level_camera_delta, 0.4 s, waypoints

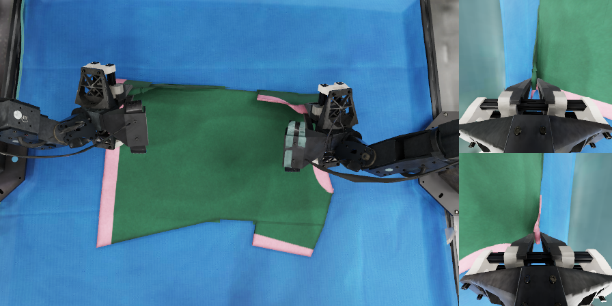R 175 739 251, -31 71 63, -1 -66 75, 10. L -171 740 284, 38 70 60, 0 65 -76, 11. Camera 792, 3 98 22, 100 -3 0

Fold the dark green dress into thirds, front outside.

R501503498500500500490 L498503497500500501489
